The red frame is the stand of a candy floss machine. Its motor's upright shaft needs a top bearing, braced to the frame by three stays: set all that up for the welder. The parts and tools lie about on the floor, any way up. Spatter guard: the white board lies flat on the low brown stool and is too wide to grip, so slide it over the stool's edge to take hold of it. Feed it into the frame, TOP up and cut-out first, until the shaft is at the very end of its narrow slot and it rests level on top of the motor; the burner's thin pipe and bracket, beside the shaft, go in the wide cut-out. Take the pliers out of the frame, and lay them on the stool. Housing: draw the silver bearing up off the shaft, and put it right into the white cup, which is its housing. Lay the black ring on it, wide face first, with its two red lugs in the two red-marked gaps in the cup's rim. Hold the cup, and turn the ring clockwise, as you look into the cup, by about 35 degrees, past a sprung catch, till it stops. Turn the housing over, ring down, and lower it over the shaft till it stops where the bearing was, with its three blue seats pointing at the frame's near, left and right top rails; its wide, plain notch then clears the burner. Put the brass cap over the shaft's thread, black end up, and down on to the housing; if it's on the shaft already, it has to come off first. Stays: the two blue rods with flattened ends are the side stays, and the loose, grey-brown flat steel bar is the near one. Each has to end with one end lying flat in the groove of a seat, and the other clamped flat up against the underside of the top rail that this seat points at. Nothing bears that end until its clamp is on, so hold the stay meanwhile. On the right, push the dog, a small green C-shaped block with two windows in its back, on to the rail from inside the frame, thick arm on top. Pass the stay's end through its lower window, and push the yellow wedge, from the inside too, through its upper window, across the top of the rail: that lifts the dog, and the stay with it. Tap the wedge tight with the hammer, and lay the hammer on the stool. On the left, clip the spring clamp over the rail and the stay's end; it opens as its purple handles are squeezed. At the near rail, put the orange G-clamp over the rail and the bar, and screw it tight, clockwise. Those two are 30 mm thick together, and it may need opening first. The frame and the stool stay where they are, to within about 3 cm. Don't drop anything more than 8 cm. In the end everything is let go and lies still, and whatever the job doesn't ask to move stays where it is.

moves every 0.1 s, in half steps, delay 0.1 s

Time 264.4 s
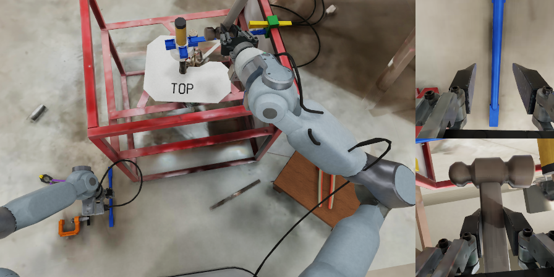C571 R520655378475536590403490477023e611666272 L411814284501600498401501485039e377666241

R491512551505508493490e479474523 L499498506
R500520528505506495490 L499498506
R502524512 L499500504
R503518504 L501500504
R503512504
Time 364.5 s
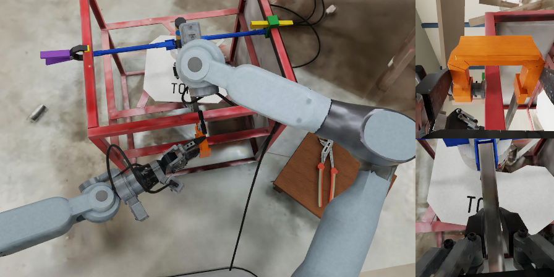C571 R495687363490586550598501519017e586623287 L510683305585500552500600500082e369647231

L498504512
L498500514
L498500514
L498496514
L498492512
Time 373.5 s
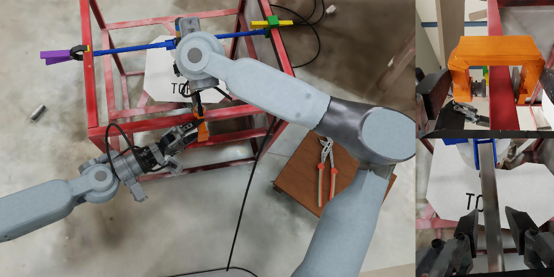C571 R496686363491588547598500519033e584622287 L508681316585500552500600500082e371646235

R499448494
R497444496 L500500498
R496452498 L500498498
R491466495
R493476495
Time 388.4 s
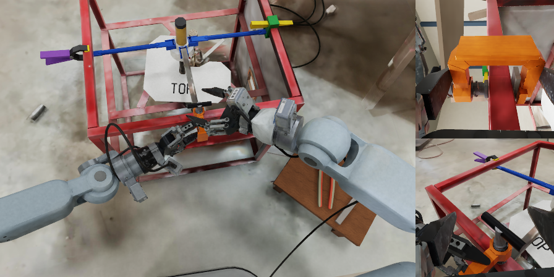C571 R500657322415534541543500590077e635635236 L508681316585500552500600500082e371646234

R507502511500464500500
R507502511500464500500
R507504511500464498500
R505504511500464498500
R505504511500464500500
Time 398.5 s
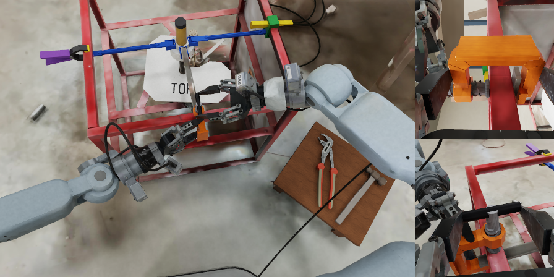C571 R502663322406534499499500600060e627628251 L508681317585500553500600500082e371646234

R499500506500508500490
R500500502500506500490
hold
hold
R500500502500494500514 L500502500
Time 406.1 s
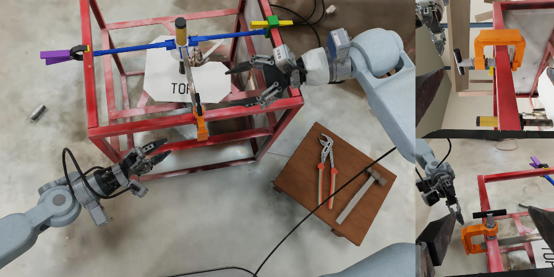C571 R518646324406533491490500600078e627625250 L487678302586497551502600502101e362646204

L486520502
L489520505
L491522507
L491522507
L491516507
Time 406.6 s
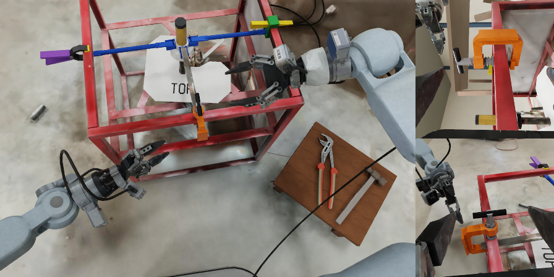C571 R518646324406533491490500600078e627625250 L486679301586497551502600501101e362647203

L491516507
L491516507
L491516507
L491516507
L495510505
L498506502
L498504500
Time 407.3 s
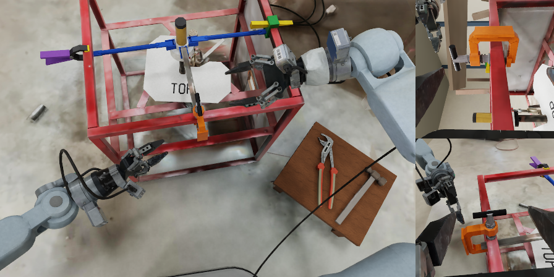C571 R518646324406533491490500600078e627625250 L485680302585499552501600500101e362647202

L498504500
L500504500
hold
hold
hold
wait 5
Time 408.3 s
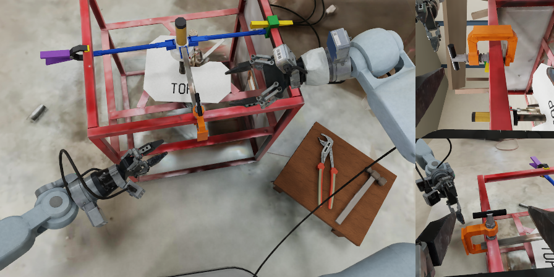C571 R518646324406533491490500600078e627625250 L485681302585499552501600500101e362647202

hold
hold
hold
hold
hold
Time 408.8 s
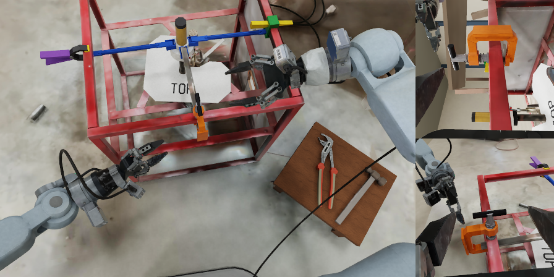C571 R518646324406533491490500600078e627625250 L485681302585499552501600500101e362647202

hold
hold
hold
hold
hold
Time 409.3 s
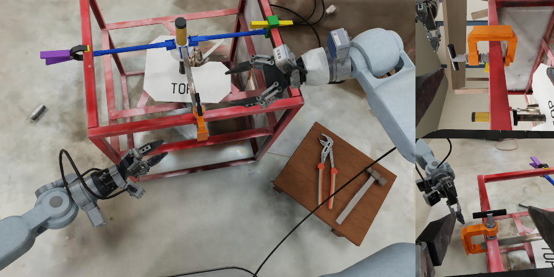C571 R518646324406533491490500600078e627625250 L485681302585499552501600500101e362647202

done
